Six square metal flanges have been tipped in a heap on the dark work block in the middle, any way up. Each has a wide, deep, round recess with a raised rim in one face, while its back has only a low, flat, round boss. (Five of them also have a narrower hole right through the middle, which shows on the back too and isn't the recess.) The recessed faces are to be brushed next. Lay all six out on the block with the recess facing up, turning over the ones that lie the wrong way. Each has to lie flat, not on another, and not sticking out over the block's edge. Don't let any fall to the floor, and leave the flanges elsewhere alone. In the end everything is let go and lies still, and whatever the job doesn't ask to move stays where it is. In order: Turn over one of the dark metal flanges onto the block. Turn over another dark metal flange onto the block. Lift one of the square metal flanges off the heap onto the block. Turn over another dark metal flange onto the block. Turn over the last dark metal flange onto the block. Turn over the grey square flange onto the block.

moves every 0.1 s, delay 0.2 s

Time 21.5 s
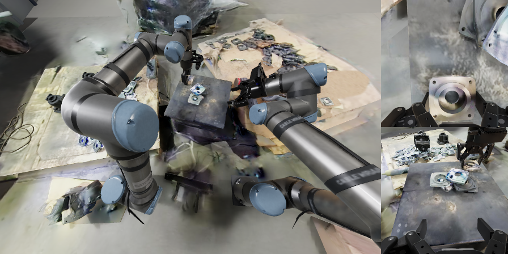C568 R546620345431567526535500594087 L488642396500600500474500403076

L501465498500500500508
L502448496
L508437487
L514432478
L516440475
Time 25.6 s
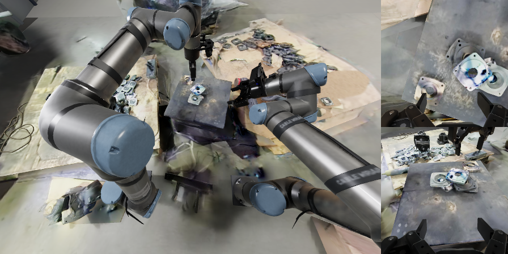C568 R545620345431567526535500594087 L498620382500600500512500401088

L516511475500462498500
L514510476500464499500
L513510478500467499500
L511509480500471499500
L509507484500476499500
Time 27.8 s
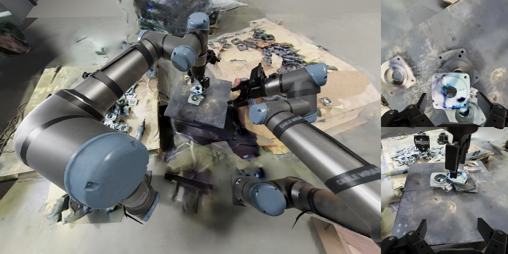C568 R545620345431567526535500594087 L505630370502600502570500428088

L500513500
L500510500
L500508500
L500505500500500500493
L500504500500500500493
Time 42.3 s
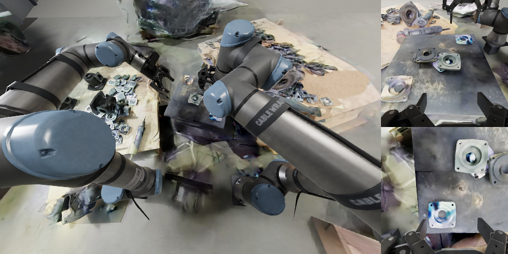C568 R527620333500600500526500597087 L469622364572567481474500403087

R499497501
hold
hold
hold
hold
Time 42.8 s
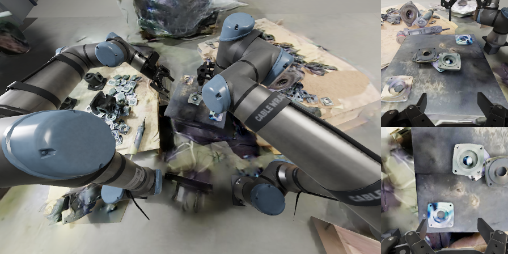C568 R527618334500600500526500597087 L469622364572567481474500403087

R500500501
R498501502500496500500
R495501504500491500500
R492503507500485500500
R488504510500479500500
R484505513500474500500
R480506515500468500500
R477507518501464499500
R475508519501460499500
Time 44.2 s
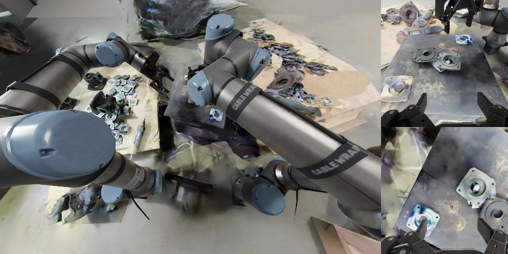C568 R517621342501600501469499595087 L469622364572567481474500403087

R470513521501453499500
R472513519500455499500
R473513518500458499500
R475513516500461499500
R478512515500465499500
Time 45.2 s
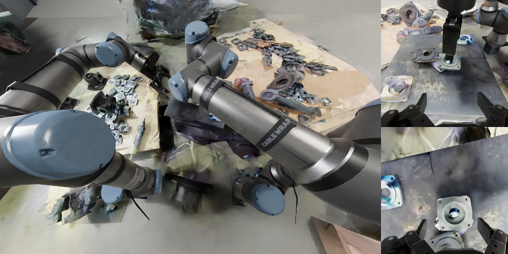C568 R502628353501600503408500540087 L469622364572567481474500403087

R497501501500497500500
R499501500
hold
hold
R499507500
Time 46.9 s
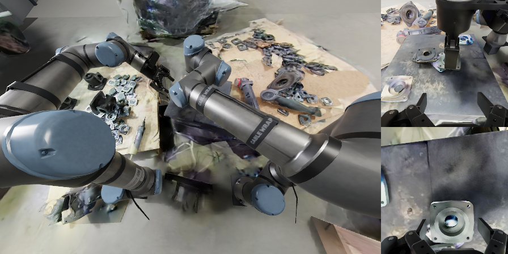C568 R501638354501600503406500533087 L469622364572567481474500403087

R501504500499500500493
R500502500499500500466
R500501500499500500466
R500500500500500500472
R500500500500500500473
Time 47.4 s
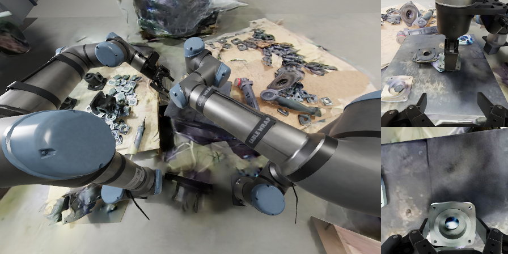C568 R501639354501600503406500533080 L469622364572567481474500403087

R502490501500500500477
R504481502500500500477
R511469507499498500477
R518459511499496501490
R520462512498494502490
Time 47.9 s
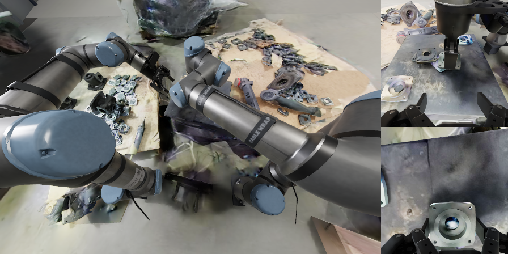C568 R501638354502600502406501533076 L469622364572567481474500403087

R520467511498493502490
R515478508498494502490
R510486505499496501490
R505492503
R502495501
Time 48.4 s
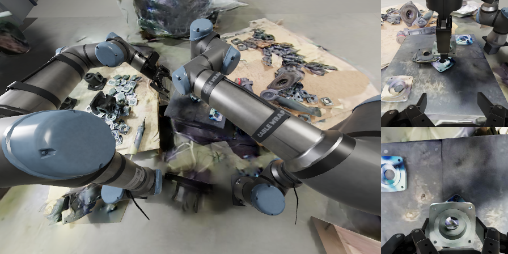C568 R506629357500600500404500528076 L469622364572567481474500403087

R501496501
R500497500
R500498500
hold
hold
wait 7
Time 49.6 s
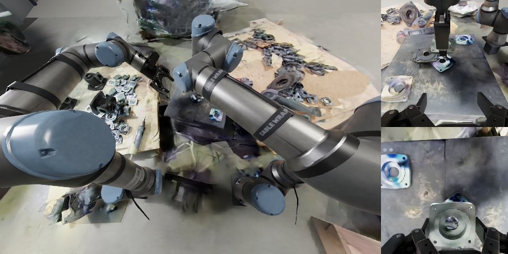C568 R507627357500600500404500526076 L469622364572567481474500403087

hold
R522503517
R573512550499500500490
R627520578
R617519570
R592515552
R583514541
R555510526
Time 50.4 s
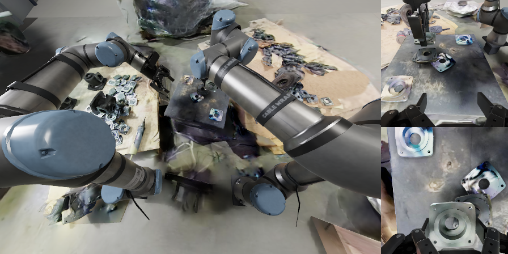C568 R529630372500600500404500527076 L469622364572567481474500403087

R538507517
R522505510
R511503505
R505502503
R502502501
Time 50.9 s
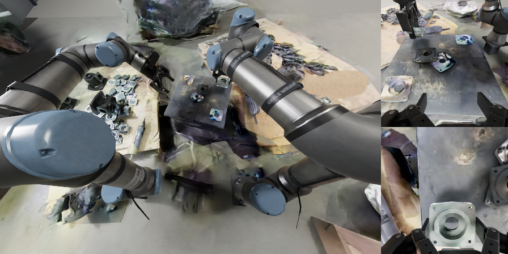C568 R545632379500600499404500527076 L469622364572567481474500403087

R501502501
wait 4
R500507500
R500513500
R500515500
R500520499
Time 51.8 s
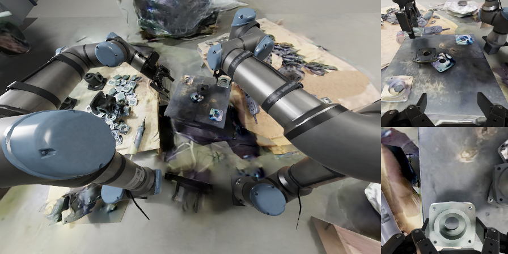C568 R546633380500600500404500526076 L469622364572567481474500403087

R501522499
R501520499
R501518499
R500515499
R500511499
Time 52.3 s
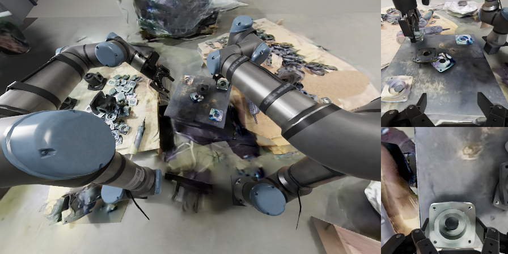C568 R546638380500600499404500526076 L469622364572567481474500403087

R500508499
R500506499
R500504499
R500502500500500501514
R500501500499500501512
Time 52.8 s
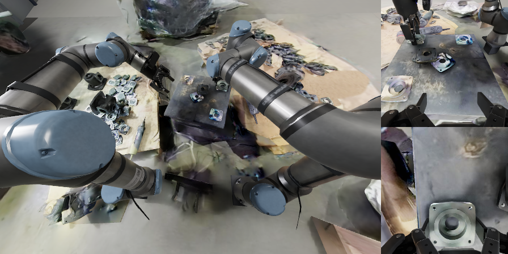C568 R546641380500600499404500526076 L469622364572567481474500403087

R500493499499500501512
R500485499499500500512
R498466498500500500508
R496450497
R486438492
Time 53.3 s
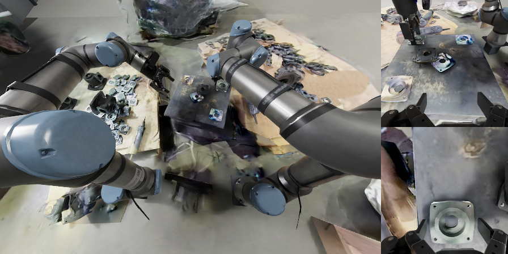C568 R546640380499600499404500526087 L469622364572567481474500403087

R478433488
R475441486
R476451486
R482467489
R488480493
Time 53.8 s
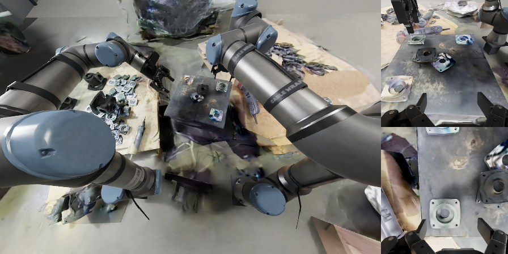C568 R542624378499600499404499526087 L469622364572567481474500403087

R494489496
R497494497
R499496498
R499497499
R499498499
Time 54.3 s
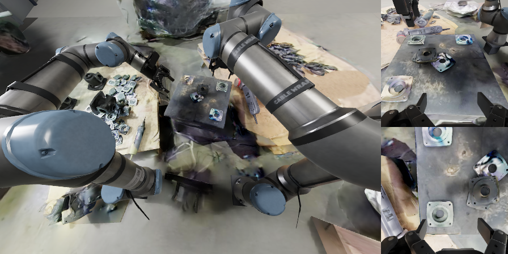C568 R538618376499600499404499526087 L469622364572567481474500403087

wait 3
R474511497501496500500
R427532489502489499500
R403543483503486499500
R414540484502488499500
R438530487501491499500
R465518492501495499500
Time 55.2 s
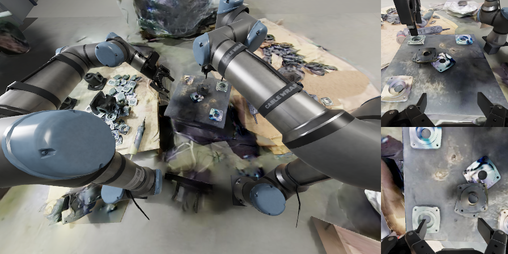C568 R525622374499600501402499520087 L469622364572567481474500403087

R483510495
R492506498
R497504499
R499503499
R500503499
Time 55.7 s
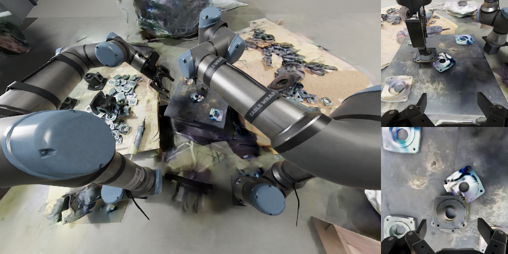C568 R513628372500600502401500514087 L469622364572567481474500403087

R500503500
R500502500
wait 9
R500506500
R500512500
R500518500
R500516500
R500518500
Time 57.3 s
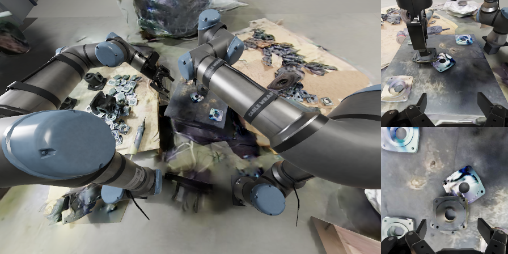C568 R513629372500600502401500514087 L469622364572567481474500403087

R500519500
R500521500
R500517500
R500515500
R500512500
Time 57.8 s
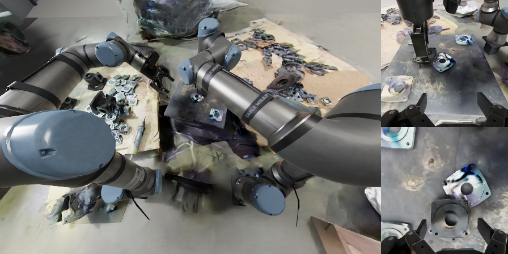C568 R513635372500600502401500514087 L469622364572567481474500403087

R500509500
R500507500
R500505500499500501493
R500503500499500501493
R500502500499500501466
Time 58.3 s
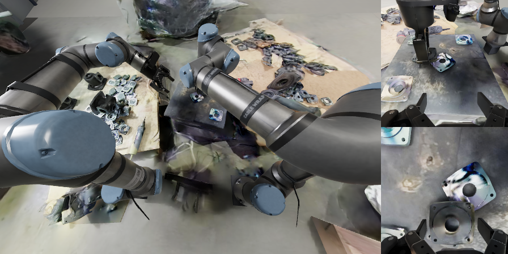C568 R513638372500600502401500514087 L469622364572567481474500403087

R501500500500500500466
R501500501500500500472
R500499501500500500473
R500493501500500500478
R500487500500500500477
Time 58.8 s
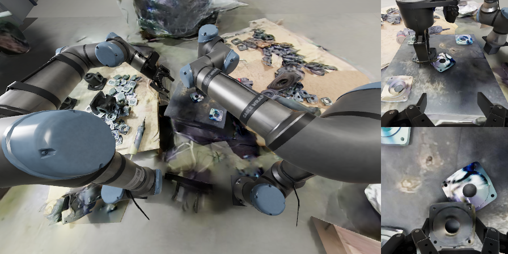C568 R513639372500600501401500514076 L469622364572567481474500403087

R500481500500500500477
R500477500500501502490
R500474500501503505490
R500473500501504507490
R499476499501507510490 L502498500497500499500
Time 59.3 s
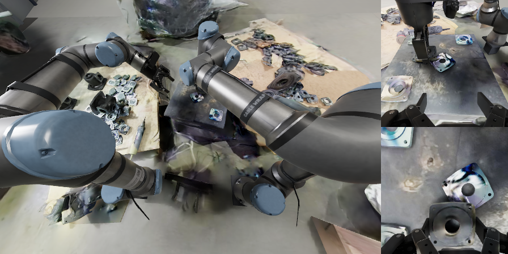C568 R513636372500600501401500514076 L469622364572567481474500403087

R498480498500509513490 L504497499494500497500
R496482497500512518490 L507494499489500495500
R496484495499515521490 L511492499485501493500
R495483494500517525490 L514490498482501492500
R494482493500518527490 L516489498481502492500
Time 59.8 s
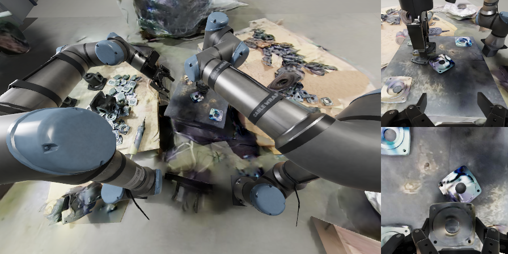C568 R513630371489599501403489522076 L469621364573565478474496403087

R494479492500519528490 L519487498480502491500
R493478491500519528490 L521485498480502491500
R493475490499519528490 L523484498479502491500
R493474489499519528490 L525483498479502491500
R492472489499519529490 L526482497479501491500
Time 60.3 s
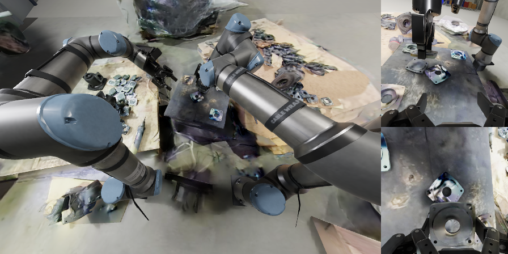C568 R511625369463593505415464539076 L474618363578552465472479406087

R492471488499519529490 L527481497479501491500
R492470487499519529490 L528480497479501491500
R492470487499519529490 L529480498479502491500
R493469487499519528490 L529480498479502491500
R493469487500519528490 L529480498479502491500
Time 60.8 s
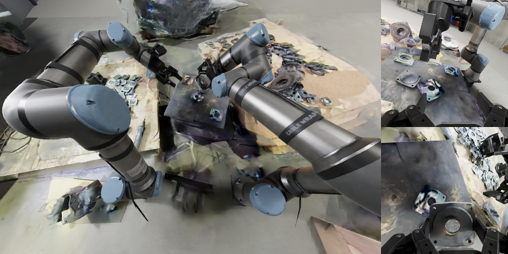C568 R508618366439578514439443555076 L482613362581536454467462413087

R493470487500519528490 L528480498479502491500
R493470487500519529490 L528480498478501491500
R494471487499519529490 L526481498478501491500
R494472487499519529490 L526482498478501491500
R495474488499519529490 L524483498479502491500
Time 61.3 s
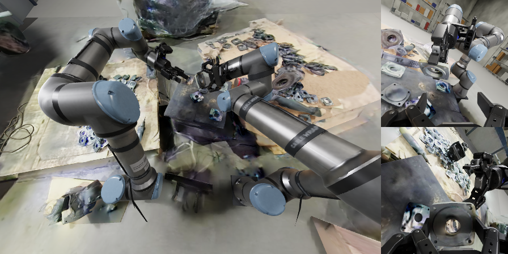C568 R506609363424558528470429564076 L490607361583517446461447424087

R494475488499519529490 L522484499479502491500
R495479490499519529490 L520486499479502491500
R496481491499519529490 L518487500479502491500
R497483493499517525490 L515489500482501492500
R498485494500514521490 L513491500485501493500
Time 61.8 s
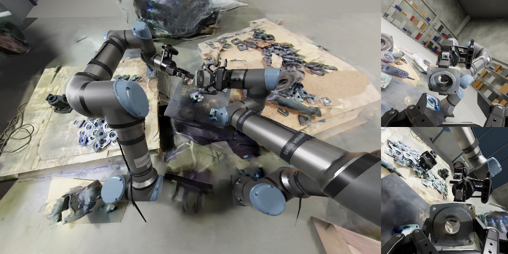C568 R504602360417534544505426567076 L497602361582497443455436438087

R499489495500509514490 L509494500490500496500
R499493497500506509490 L506496500494500497500
R500496498500503505490 L503498500496500499500
R500498499 L502499500
hold
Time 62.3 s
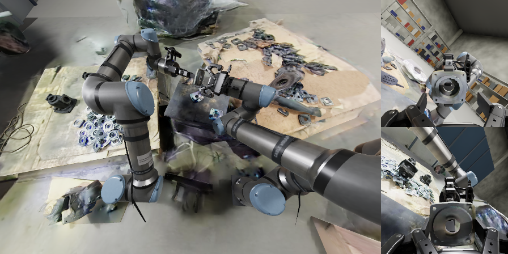C568 R503599359418519555528430566076 L500599361581484444450431448087

hold
hold
hold
L505500497
L510499494
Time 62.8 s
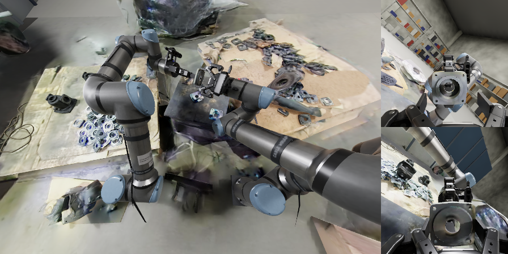C568 R503598358419517556530430565076 L501599360581483444450430449087

L515498491500499499500
L518497488
L519496487
L520495486
L517496488
L514496490
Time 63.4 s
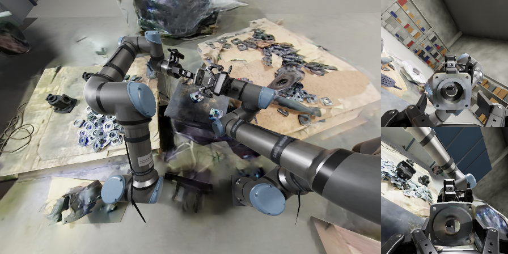C568 R503598358419517556530431565076 L505599358581482445450430449087

L511496492
L508497494
L505497495
L503498497500499500493
L502498497500499500493
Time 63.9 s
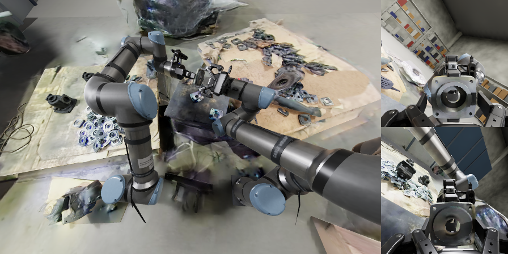C568 R503598358419517556530431565076 L509598355581482445450430449087

L501498498500499500466
L500498499500500499466
R500500500500500500514 L499499500500500499472
R500500500500500500512 L498499501500500499473
R504499496500500500512 L493502503503501502478
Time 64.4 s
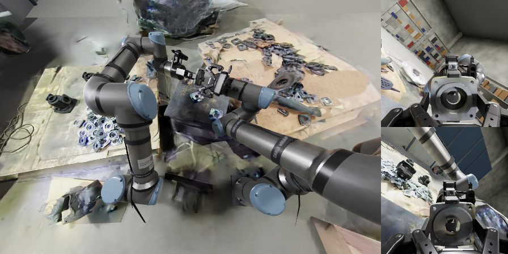C568 R503598358419517556530430565076 L510598355582481445450430449078

R509499493500500500512 L488505505505501505478
R515500491496500499508 L483508504509502508478
R519502490493501499500 L480509503513503511490
R521504490490501498500 L479510501515504513490
R521506490488502498500 L479512499516504515490
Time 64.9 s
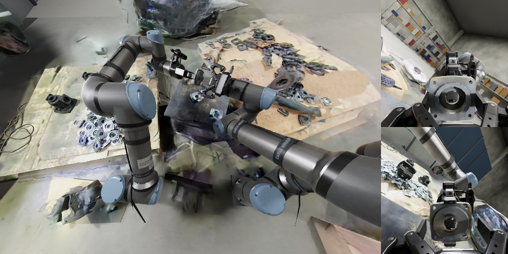C568 R505598357419518556530431566087 L508599356582486444452430447076

R522507490487502498500 L479513498517504515490
R522508491486502498500 L479514497517504516490
R522509491486502498500 L479515496518504516490
R522510491485502498500 L480516495518504516490
R522511492486502498500 L480516495518504516490
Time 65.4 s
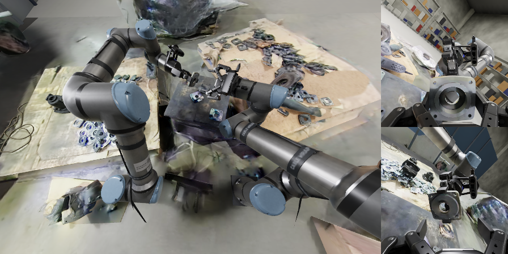C568 R511599354420526554530438573087 L502603355580507440459433438076

R522512492486502498500 L480516494517504516490
R522512492486502498500 L481516494517504516490
R521512493486502498500 L481516494517504515490
R521513493485502498500 L481517493517504516490
R521513493485502498500 L481517493518504516490
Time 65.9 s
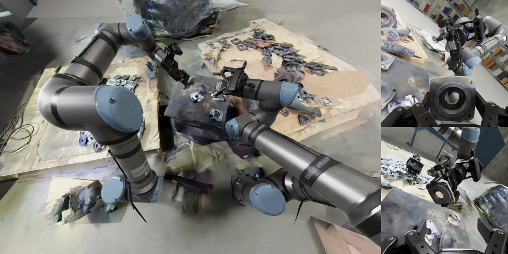C568 R518602352422535552530449580087 L496608354574530440467439429076

R521513493485502498500 L482517493518504516490
R521512494486502498500 L483517493518504516490
R521512494486502498500 L483517492518504516490
R521512495486502498500 L483517492517504515490
R521513495486502497500 L483518492517505516490
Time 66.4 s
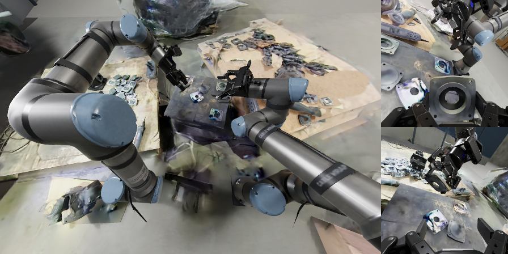C568 R524606350424544547531461587087 L491613352564552444473447420076

R521513495486502497500 L483518492517505516490
R520513495486502497500 L484518493517505516490
R520513495486502498500 L484518493518504516490
R520513495486502498500 L484518493518504516490
R520513495486502498500 L485518493518504515490
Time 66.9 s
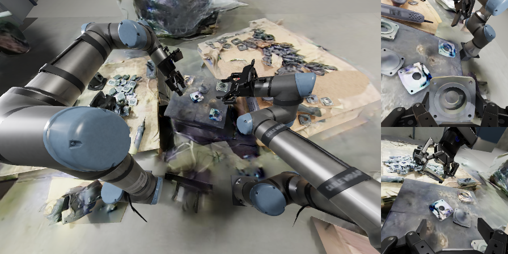C568 R530610348426553542532473591087 L486619349552571452476457413076

R521514495486502498500 L485519493517504515490
R521514495486502498500 L485519493517504515490
R520514495486502498500 L486519493517504515490
R520514495486502498500 L486519493517504516490
R520514495486502498500 L486519494518504516490
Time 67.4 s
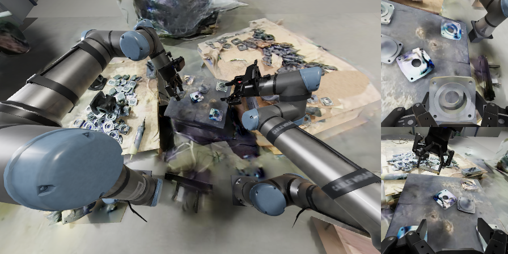C568 R536614347428560535533486593087 L482625347537585464478470407076

R519514495486502498500 L487519494517504516490
R515511497489502498500 L490514496514503512490
R513510497493501499500 L491514496513503511490
R512509498496501499500 L492513497512503510490
R511508498 L492513497512503510490
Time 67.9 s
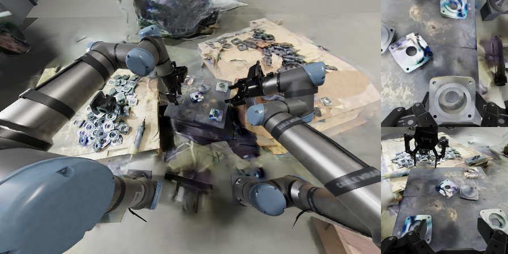C568 R542618345430566528535498594087 L478630345522595477478482404076

R510508499 L493513497511503510490
R509507498 L494511497510503509490
R506506499 L494510498509502508490
R504505499 L495509498508502507490
R502504499 L496509499507502506490
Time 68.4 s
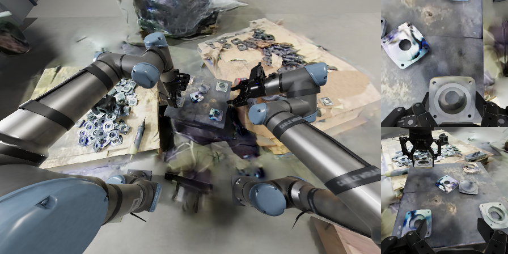C568 R545620345430567527535499594087 L476635344511599488476491403076

R501503500 L496509499507502506490
R501502500 L496508499506502506490
L497507499506501505490
L497506499506501505490
L497506499505501504490
